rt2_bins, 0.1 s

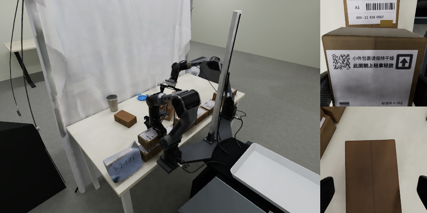R 334 -29 162, -12 48 -87, 92 39 8, 99. L 142 274 130, 0 0 -100, -100 0 0, 84. Camera -414 759 815, 60 -57 -56, -69 -73 0

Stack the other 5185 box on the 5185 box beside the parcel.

0 127 130 124 128 128 128 0 129 131 124 129 128 128 77
